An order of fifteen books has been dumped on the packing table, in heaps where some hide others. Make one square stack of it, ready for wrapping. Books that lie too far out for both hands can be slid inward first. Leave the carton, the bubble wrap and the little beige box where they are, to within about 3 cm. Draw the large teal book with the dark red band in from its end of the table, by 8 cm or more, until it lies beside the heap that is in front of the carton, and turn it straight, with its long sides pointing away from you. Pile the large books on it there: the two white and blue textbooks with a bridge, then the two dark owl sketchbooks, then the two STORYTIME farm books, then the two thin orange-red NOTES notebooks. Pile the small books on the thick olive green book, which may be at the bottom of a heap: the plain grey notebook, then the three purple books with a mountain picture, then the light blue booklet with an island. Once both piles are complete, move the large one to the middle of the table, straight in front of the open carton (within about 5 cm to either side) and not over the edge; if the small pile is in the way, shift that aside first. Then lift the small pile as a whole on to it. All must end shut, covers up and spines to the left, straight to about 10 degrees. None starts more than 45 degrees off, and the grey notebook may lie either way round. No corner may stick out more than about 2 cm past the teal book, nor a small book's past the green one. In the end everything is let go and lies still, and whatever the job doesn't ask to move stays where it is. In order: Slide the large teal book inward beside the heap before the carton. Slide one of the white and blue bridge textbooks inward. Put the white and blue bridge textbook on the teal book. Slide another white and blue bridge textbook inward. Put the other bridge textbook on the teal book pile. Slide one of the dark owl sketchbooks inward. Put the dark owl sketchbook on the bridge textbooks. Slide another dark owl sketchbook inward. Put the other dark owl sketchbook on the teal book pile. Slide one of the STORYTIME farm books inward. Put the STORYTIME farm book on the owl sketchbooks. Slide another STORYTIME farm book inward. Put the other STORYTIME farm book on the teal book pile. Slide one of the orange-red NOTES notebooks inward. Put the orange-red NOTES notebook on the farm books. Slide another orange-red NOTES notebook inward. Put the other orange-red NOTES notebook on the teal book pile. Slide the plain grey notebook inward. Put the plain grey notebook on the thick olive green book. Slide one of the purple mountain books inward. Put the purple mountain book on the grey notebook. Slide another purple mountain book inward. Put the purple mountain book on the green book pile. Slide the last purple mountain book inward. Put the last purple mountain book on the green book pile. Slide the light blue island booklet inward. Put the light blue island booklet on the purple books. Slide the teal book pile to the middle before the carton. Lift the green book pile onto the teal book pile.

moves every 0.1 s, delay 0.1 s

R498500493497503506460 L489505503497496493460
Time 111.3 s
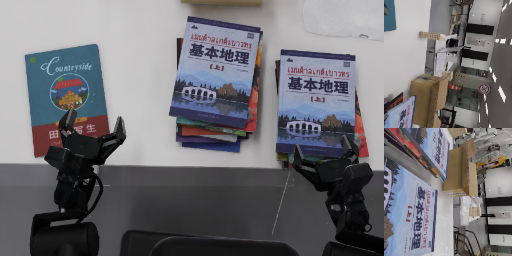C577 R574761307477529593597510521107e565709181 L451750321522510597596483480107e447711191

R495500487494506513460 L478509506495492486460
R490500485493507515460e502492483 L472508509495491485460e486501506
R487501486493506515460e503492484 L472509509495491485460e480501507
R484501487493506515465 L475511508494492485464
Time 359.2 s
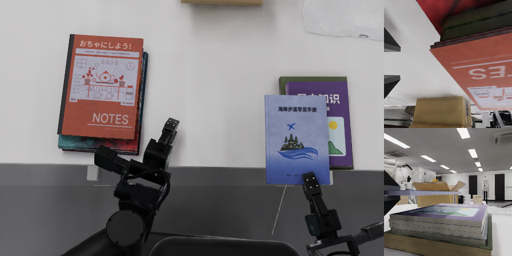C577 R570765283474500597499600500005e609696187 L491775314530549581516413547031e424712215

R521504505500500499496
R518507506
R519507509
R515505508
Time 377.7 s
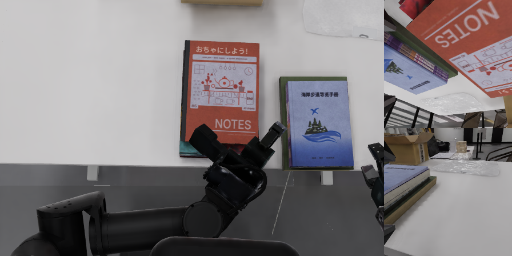C577 R606769297480545587510589456080e626679194 L549758304554561558534422552080e446713245

R501499507498499499500 L506516497504502501500
R498501505 L506518499505502500500
R497498506499499500500 L504519498504502500500
R497499505 L502516498503502501500
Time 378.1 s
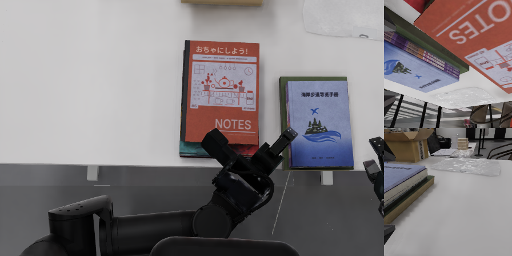C577 R607769300479548585512588454080e627679197 L557763303559554560534416542080e450714243

R498500504499499500500 L500514499503501501500
R498500503 L500512499502501501500
R499500502499499500500 L499513499502501501500
R499500502 L499511500
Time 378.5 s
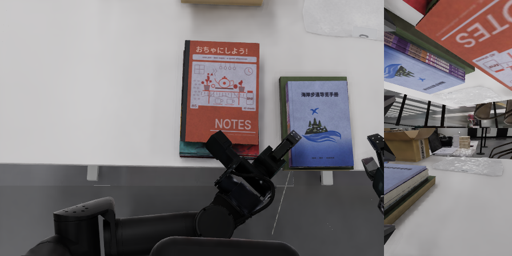C577 R606769302478549585513587453080e627679197 L559766302561552560535415539080e452714243

R500500503 L498512499502501501500
R500500502499499500500 L499510499
L495510500
L495506500
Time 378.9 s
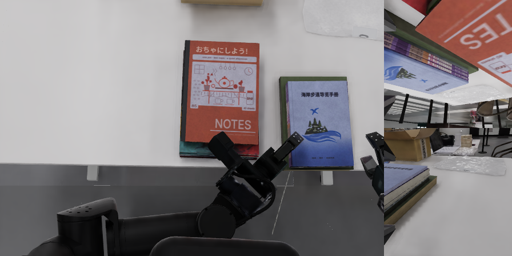C577 R605769303477549584513587452080e627679198 L561768302563549560534413536080e454714243

L494506500
L494506500
L494506500
L494506500
L495504500
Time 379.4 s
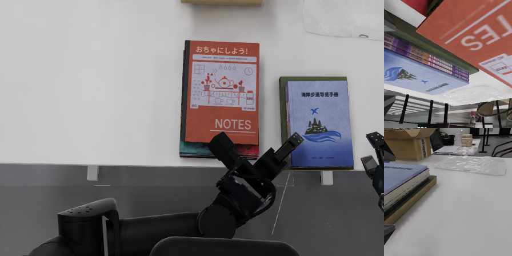C577 R606769303477550584513587452080e627679198 L561768302563550560535413536080e454714243

L497503500
L498502500
hold
hold
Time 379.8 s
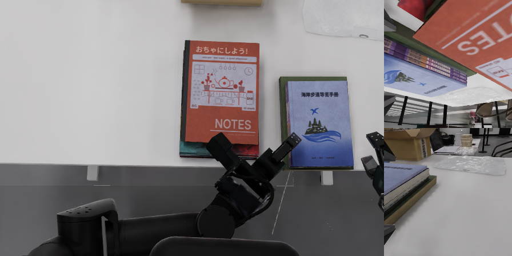C577 R606769303477550583513587452080e627679198 L560769302562550560535413536080e454714242

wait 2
R497514499 L502514500
R495528498 L503528500
R490520499 L506520499
R489504501 L508504501
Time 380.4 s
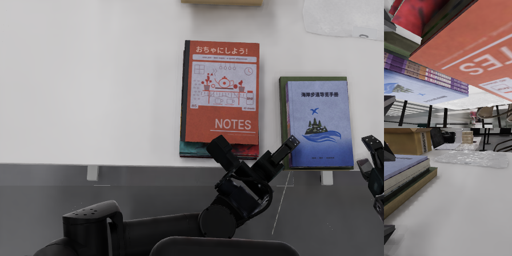C577 R604776302476550583514586452080e624683199 L561776302562550560535413535080e457714241

R488498501 L513497502
R485499499 L514498503
R487501496 L509497500
R484501493500500501500 L505495497501502498500
